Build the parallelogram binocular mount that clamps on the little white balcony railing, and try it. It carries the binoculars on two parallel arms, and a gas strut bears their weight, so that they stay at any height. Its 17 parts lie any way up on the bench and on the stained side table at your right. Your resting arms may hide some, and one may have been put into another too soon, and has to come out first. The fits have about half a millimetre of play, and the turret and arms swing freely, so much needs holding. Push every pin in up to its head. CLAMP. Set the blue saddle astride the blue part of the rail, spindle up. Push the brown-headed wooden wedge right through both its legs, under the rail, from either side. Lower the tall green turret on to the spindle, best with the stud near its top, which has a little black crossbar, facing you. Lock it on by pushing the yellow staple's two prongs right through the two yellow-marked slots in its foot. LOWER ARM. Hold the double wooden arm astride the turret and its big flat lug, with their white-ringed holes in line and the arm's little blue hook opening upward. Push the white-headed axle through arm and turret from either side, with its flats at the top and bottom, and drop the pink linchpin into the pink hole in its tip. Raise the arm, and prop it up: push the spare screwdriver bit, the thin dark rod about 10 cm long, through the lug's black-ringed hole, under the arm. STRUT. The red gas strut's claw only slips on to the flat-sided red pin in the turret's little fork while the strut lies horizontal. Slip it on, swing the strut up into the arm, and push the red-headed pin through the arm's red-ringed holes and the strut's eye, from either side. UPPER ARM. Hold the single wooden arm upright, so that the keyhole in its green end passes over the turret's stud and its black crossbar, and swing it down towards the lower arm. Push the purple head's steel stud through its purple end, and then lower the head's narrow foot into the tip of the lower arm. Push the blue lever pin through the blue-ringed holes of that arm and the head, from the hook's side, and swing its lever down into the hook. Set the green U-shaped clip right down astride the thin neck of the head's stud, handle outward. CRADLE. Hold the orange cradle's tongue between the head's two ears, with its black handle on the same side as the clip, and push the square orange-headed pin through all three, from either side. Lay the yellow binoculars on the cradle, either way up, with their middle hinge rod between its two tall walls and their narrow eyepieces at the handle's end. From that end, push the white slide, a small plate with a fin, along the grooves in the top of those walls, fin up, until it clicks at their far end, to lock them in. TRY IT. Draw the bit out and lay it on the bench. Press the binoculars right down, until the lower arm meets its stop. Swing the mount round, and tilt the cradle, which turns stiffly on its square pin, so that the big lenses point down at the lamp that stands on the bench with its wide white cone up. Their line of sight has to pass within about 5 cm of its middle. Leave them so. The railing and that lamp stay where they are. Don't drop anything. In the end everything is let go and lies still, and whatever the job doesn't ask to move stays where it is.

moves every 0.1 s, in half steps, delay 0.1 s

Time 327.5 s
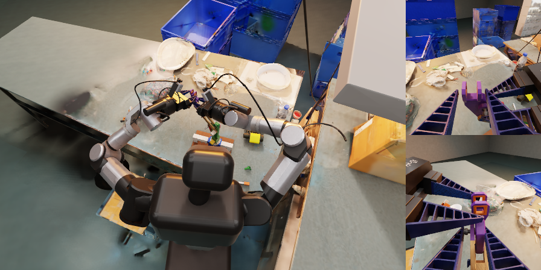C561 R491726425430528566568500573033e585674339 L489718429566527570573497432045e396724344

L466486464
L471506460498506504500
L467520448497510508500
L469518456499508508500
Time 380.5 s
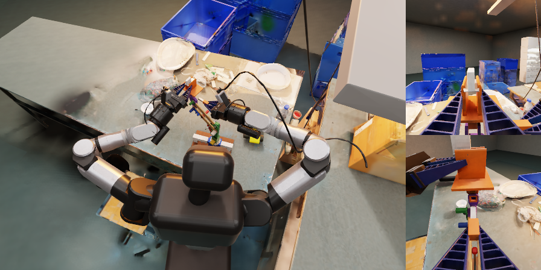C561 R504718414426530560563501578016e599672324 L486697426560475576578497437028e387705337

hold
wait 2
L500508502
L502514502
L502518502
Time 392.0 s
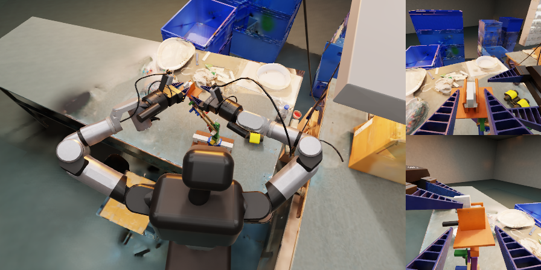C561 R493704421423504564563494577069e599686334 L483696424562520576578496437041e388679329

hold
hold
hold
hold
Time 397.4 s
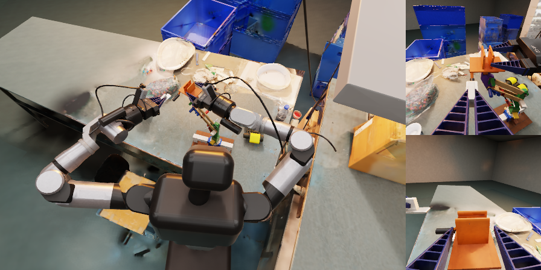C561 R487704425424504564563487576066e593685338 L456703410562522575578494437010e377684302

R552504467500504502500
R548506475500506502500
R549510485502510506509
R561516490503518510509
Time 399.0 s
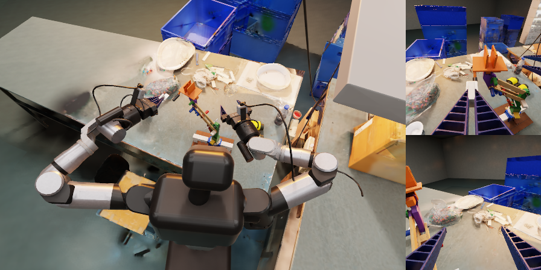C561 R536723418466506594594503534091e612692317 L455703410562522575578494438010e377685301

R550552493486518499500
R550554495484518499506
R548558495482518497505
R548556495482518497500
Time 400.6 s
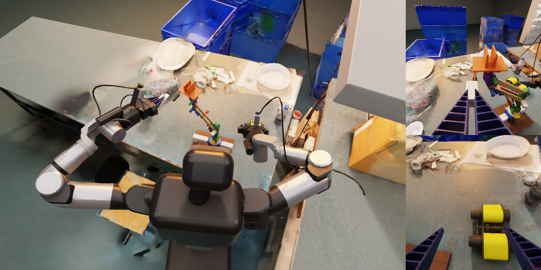C561 R572772414505557582600504491099e611695320 L455703410562522575578494438010e377685301

R524534500490506499500
R516528501492504499500
R518532499490504499500
R520530499490504501500
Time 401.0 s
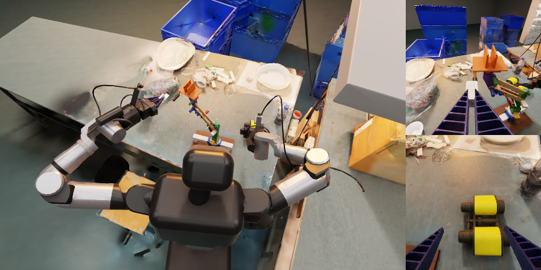C561 R578780414509564576599502487099e610696322 L455703410562522575578494438010e377685301

R514524499492502501500
R512518499494502500500
R508516499494502500500
R508514499
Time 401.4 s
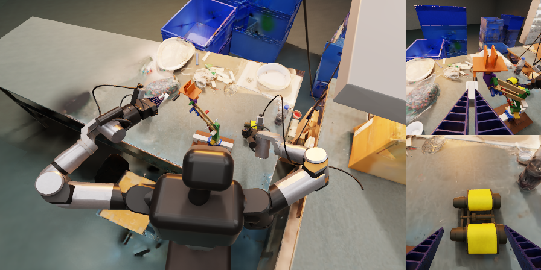C561 R581785413510568572599502485099e610697323 L455703410562522575578494438010e377685301

R506512502496500498500
R506514500494500498500
R506512500e502512500
R504506500e504510498
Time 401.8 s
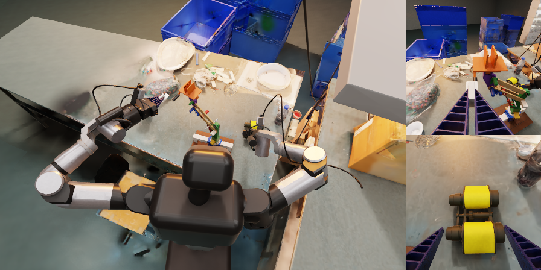C561 R582787413510571570599501485099e609697324 L455703410562522575578494438010e377685301

R504504498
R504500502
R504500500
hold
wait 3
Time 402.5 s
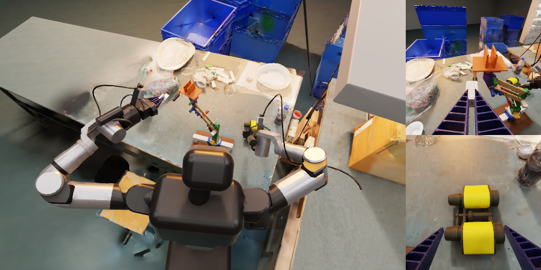C561 R582788413510571570599501484099e609699325 L455703410562522575578494438010e377685301

R503528512492502501500
R504552524486502501500
R502550528488500501500
R505534522492500501500
R503526520
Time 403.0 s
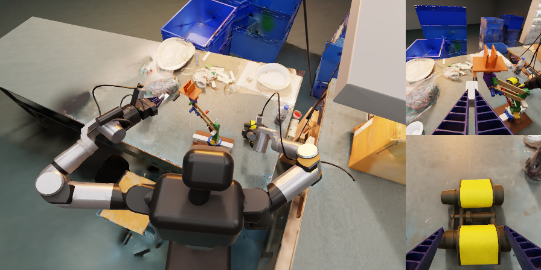C561 R583797417511576564599500484099e606702330 L455703410562522575578494438010e377685301

R501522520498500500500
R501524514
R501520512e494522506
R499516508e496522504
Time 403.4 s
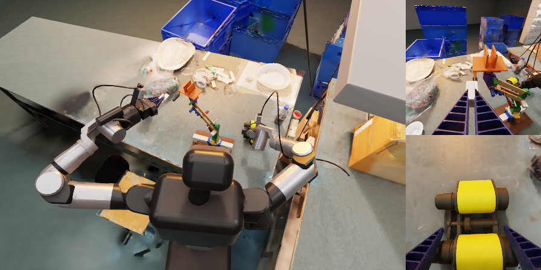C561 R584801420511577562599499483099e603704333 L455703410562522575578494438010e377685301

R499512508
R499510508
R499510510
R497512510
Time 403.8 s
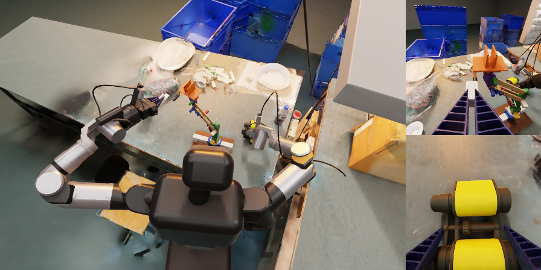C561 R584803422511577562599499483099e603707334 L455703410562522575578494438010e377685301

R498510506
R498506500
hold
R496502500
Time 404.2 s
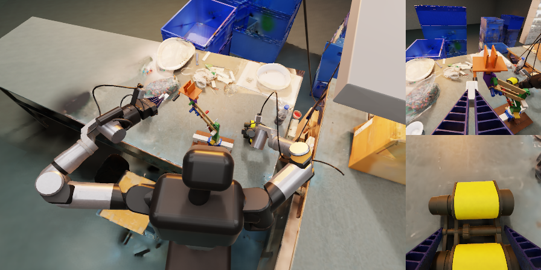C561 R584805423511577562599499483099e602708335 L455703410562522575578494438010e377685301

R496502500
R496502500
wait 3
R500500500498500500460
R500500500498500500460
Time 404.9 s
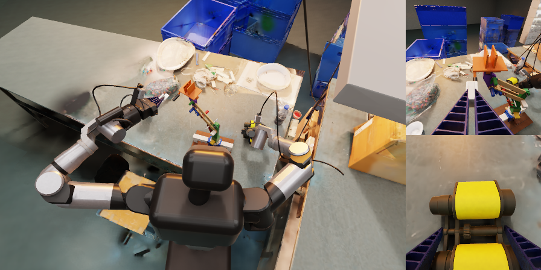C561 R584805423511578562599500483094e602708335 L455703410562522575578494438010e377685301

R500498502500500500460
R500498500500500500460
R500498500500500500460
R500476500
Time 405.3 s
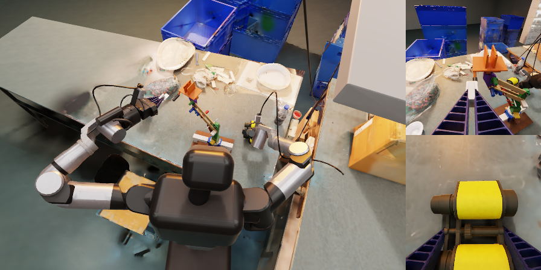C561 R584805423511578562599500483089e602708335 L455703410562522575578494438010e377685301

R500454500
R500440504
R498440504
R498464504
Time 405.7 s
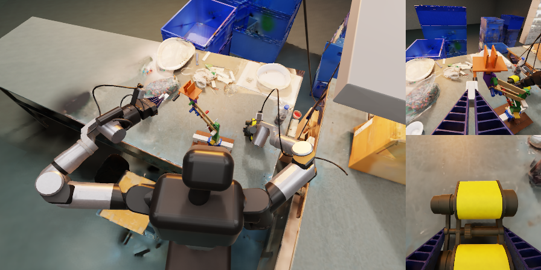C561 R584797422511578561599499483089e603703333 L455703410562522575578494438010e377685301

R500486502
hold
hold
hold
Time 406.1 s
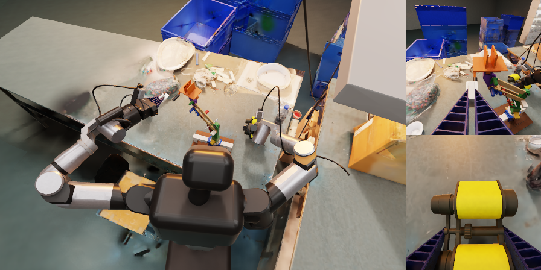C561 R584794423510578562599500484089e603701333 L455703410562522575578494438010e377685301

hold
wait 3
R482458503504496498490
R464414504508492495490
R451392511512488495490
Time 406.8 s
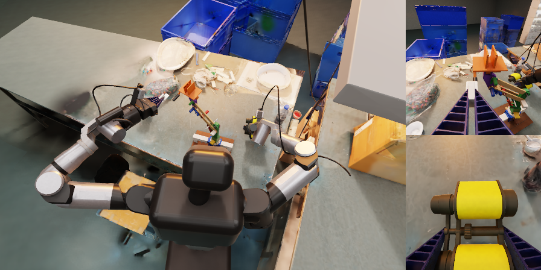C561 R582789422511577563599498485089e604699332 L455703410562522575578494438010e377685301

R450396507510488495490
R450400507510488495490
R449398511510488495490
R447400512508488497490
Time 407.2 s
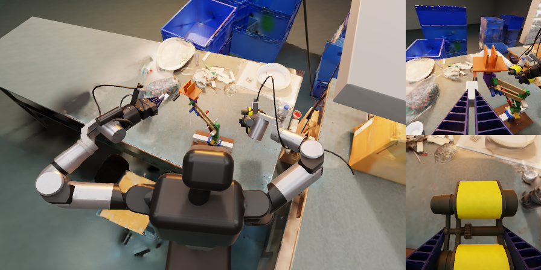C561 R573768424509572569600495493089e604690330 L455703410562522575578494438010e377685301

R445398516510488497490
R445400514510490495490
R441402510508488495490
R437402510508486497490
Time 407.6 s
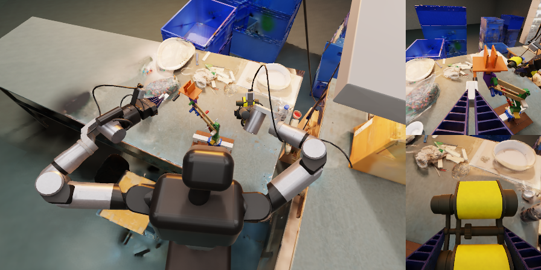C561 R562747426505568573600492500089e601683330 L455703410562522575578494438010e377685301

R439402510508488499490
R436404508508488497490
R434406508508486497490
R432408504506484500490
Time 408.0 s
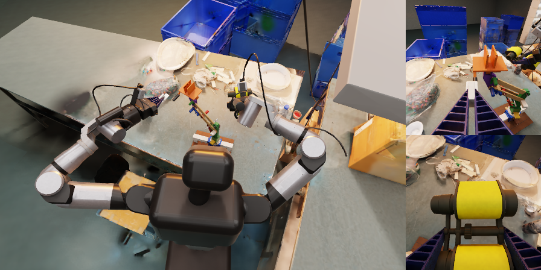C561 R549728427499565576599490509089e596677331 L455703410562522575578494438010e377685301

R432408502506486500490e473490518
R428410503506484500490e469494522
R422416501504482502490
R422420497502480502490
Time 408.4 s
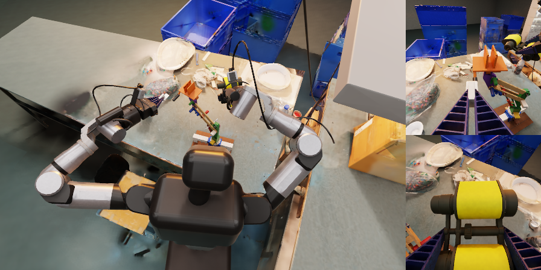C561 R535711427491562578597488521089e590674335 L455703410562522575578494438010e377685301

R418418495502478502490
R416426496502476502490e452498529
R409432494500474502490e446504534
R417452493498474502490
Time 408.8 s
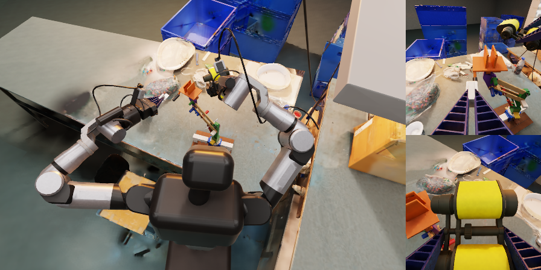C561 R518695426478562575592487538089e581671339 L455703410562522575578494438010e377685301

R429462495498476502490
R434466496498478502490
R429474495498476502490e455512523
R427480495498472502490e454518525
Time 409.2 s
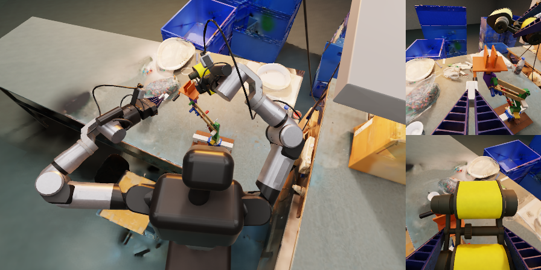C561 R503687425464563569583488554089e571670343 L455703410562522575578494438010e377685301

R442488496498476504490
R444498502498476504490
R438506506498472502490
R450510505496480502490
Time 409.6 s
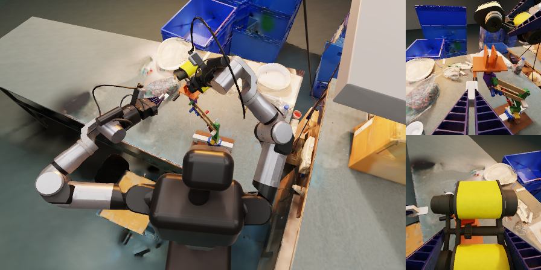C561 R490686424451563560570488570089e563673346 L455703410562522575578494438010e377685301

R468514508496488500490
R474520508496488498490e463518512
R476522506494490498490e463518512
R482520505494492500490
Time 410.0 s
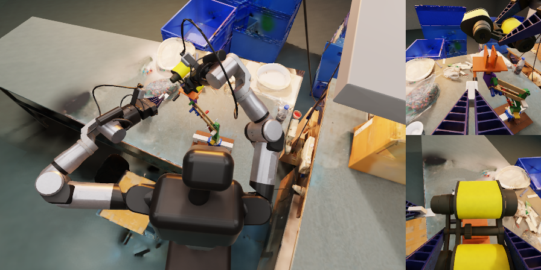C561 R483689425446565553562489578089e556675348 L455703410562522575578494438010e377685301

R490510503
R496510500496500498490
R498514500
R498516500496500496490
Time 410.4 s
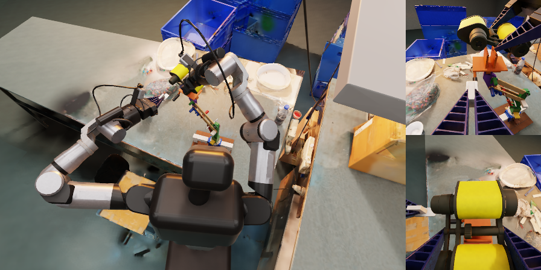C561 R482692426445567550560490579089e552676349 L455703410562522575578494438010e377685301

R500518500496500494490
R498516500
R498510500498500498490
R498508500e488508503
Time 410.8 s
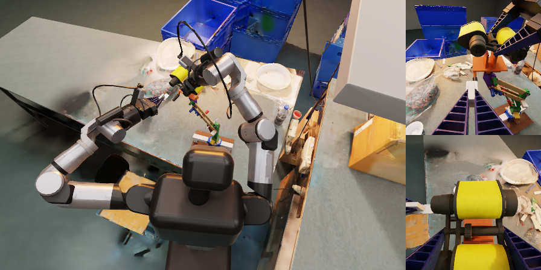C561 R482695426447570548560490579089e550676349 L455703410562522575578494438010e377685301

R498504500e490508503
R496502498
hold
hold
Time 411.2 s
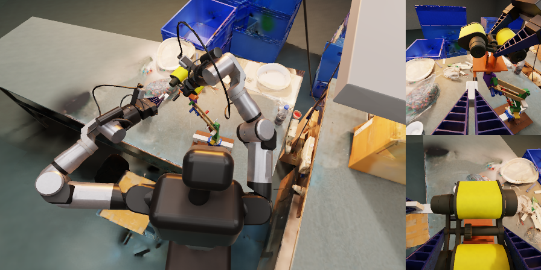C561 R482695426448570548560491579089e549677350 L455703410562522575578494438010e377685301

hold
hold
R502508502498500496490
R506516502495502492490
R506520502495502492490
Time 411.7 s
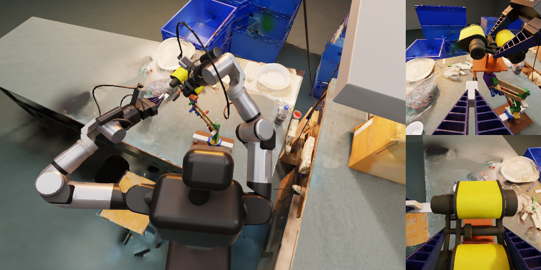C561 R482697426449572547560491579089e548677349 L455703410562522575578494438010e377685301

R504518502495500492490
R502512500498500494490
R502508500498502498490
R504510500498502496490
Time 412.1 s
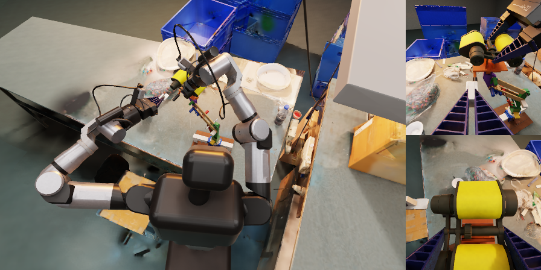C561 R482700426452575546560490580089e545677349 L455703410562522575578494438010e377685301

R504512500
R502512500
R502514500498500498490
R504510502e488508503
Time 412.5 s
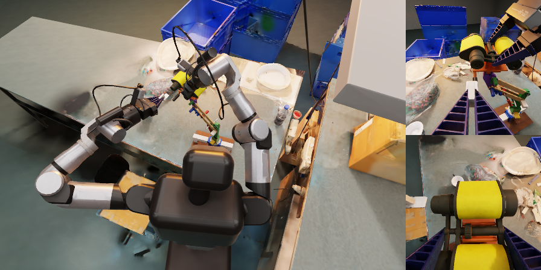C561 R483702426453576545560490579089e545677349 L455703410562522575578494438010e377685301

R502506500e488506501
R496502496
Re492498499
hold
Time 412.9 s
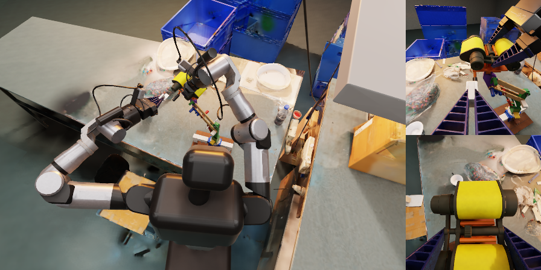C561 R483703426454577545560490579089e544679350 L455703410562522575578494438010e377685301

hold
hold
hold
R502508500498500496490
R502514500
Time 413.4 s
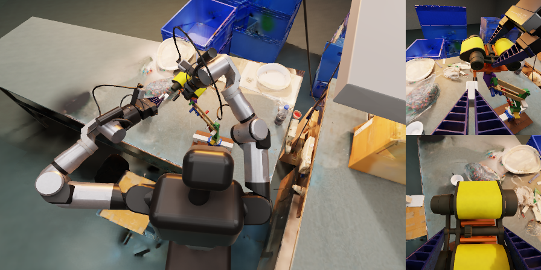C561 R483704426454577544560490579089e544679350 L455703410562522575578494438010e377685301

R502510502500500496490
R504510502
R502512502498502496490
R502508500
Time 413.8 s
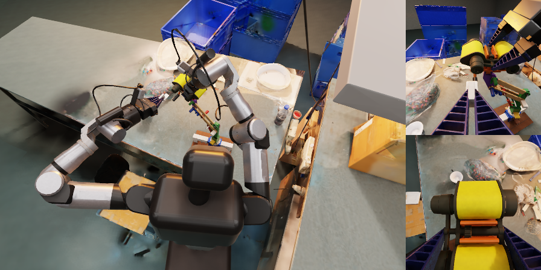C561 R483706426456579543560490580089e543679350 L455703410562522575578494438010e377685301

R502506500
R502508500500500498490
R504506502
R502502502
